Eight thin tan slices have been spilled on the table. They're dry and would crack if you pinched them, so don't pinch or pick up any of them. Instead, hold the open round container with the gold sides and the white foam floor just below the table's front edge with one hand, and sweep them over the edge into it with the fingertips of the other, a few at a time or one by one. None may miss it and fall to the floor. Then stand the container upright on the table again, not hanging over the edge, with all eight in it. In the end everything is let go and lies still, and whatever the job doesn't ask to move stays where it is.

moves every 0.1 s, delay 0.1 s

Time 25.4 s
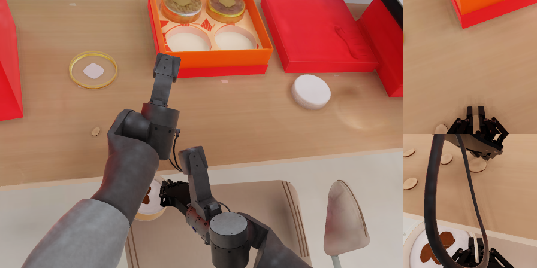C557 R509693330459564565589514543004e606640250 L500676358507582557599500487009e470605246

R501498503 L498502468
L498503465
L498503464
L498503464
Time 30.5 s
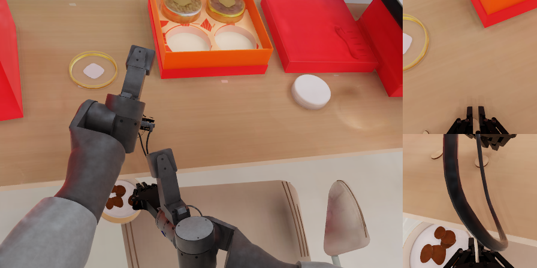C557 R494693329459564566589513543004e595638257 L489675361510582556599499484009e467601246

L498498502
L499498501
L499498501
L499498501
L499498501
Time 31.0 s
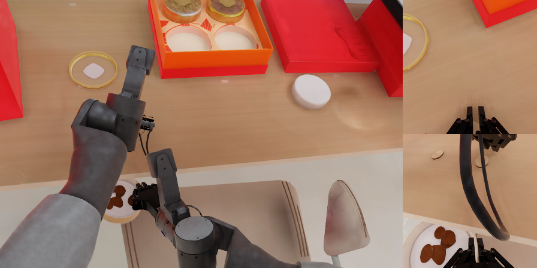C557 R494693328459564565589513543004e595638257 L488674361509582556599499484009e468601247

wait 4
L500504499
L500508498
L499508494
L499507490
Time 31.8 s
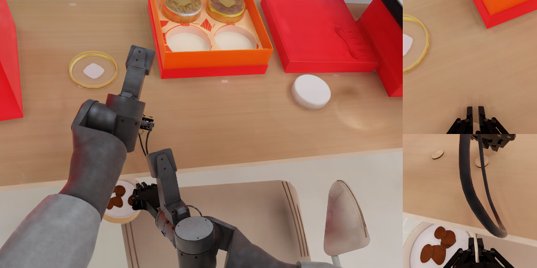C557 R494693328459564565589513543004e595638257 L488675361509582556599500484009e467601246

Re504498510 L498504484
Re504498511 L498503478
R501498503 L497503471
L497502467
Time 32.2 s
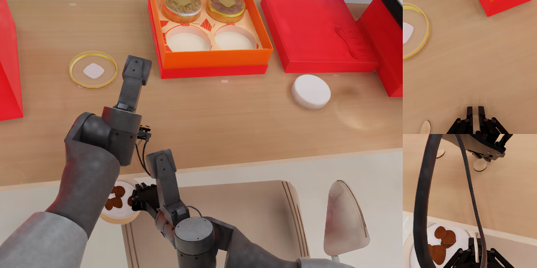C557 R494693329459563566589513543004e595637259 L486676353509582557599500484009e460604240

L497503464
L497502464
Re503497510 L497502464
Re503497511 L496502465
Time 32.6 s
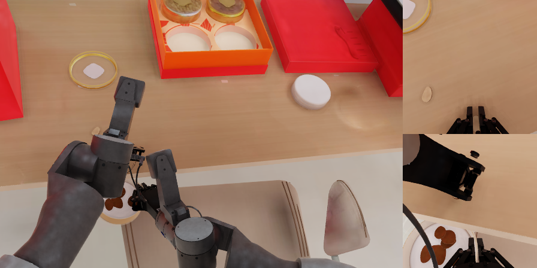C557 R494694328459564565589514542004e596637260 L484676340509582556599500484009e452608228

R500498502 L496502465
L496502464
L498502473
L499502483
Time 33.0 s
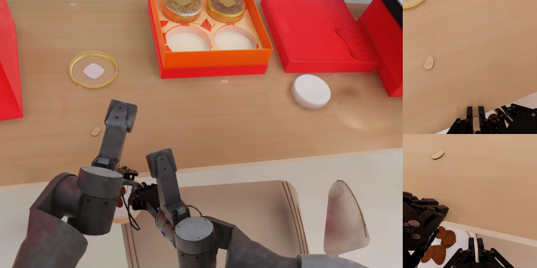C557 R494693328459564565589513543004e596637262 L482676327509582556599500484009e446609218

L500495492
Re502497509 L500488496
R491500499e494496509 L495482511500497500500
R482499498 L489479525501494500500
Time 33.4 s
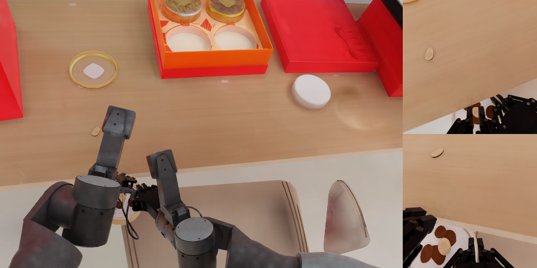C557 R493693328459564566589513543004e595636263 L482673326508583556599500486009e446609219

R477499495 L481482547501490500500
R478500495 L475489560500488500500
R487500497 L472498566500487500500
R495500498 L471506565500487500500
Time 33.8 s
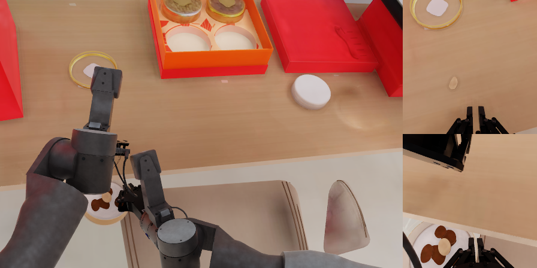C557 R486693327459563565589513543004e589635264 L473668348500582557600499501009e454606232

Re501497510 L478514547500489500500
Re502496511 L485517530500492501500
R501500502 L493513512499496501500
R501502500 L498505503
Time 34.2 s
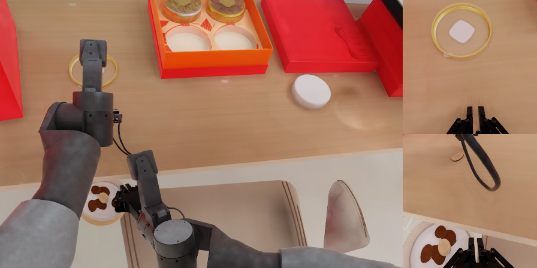C557 R485693327459563566589513543004e588634266 L467674362494582556599500512009e465602245

R501502499
hold
hold
hold
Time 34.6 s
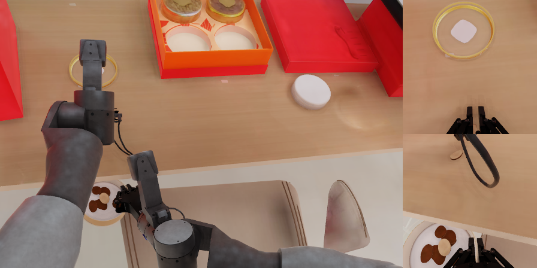C557 R486693327459564565589513543004e589634266 L467674362493582556599500512009e467601246

hold
hold
hold
L494503497500496500500
L489507493500492500500
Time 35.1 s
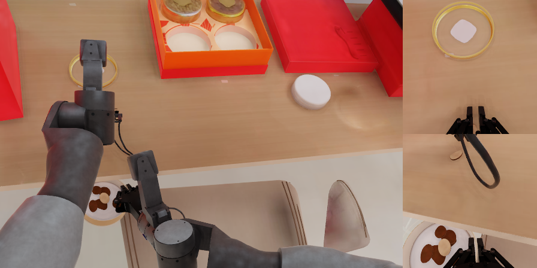C557 R486693327459564565589513543004e589634266 L466674362491582556599501514009e467602246

L495509490500494499500
L501507489
L504503484
L504502479
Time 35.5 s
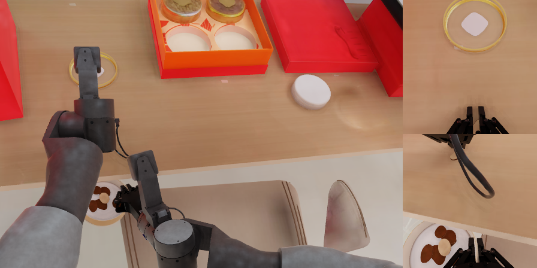C557 R486693327459564565589513543004e589634266 L465676357489582556598500519009e464605242

L506503474
L507503471
L507502470
L507502470
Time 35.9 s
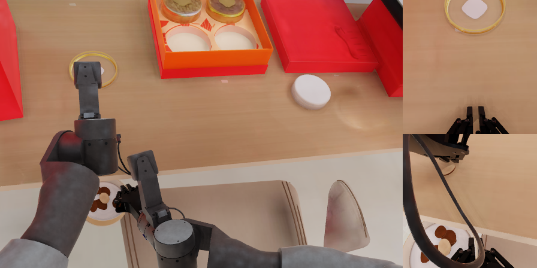C557 R486693327459564565589513543004e589634266 L467676347489582556598500520009e458610233

L507502471
L507502471
L506502470
L506502470
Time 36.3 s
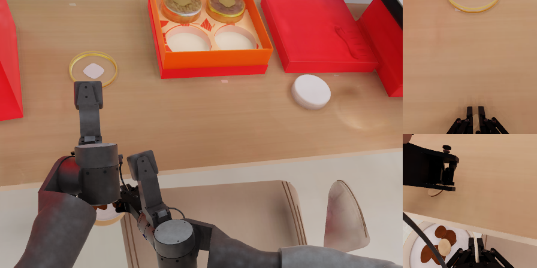C557 R486693327459564565589513543004e589634266 L469676336489582556598500519009e454615223

L507502470e496513473
L507502470e497512473
L506502477
L503502484
